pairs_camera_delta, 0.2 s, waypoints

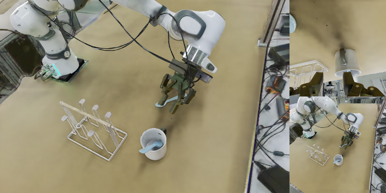R 83 39 783, -46 86 22, 64 49 -59, 39. Camera 750, -12 -65 -75

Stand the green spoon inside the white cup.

position x=+9 y=-20 z=+24 rotation rx=+5.0 ry=+7.0 rz=-1.9 grip=+1
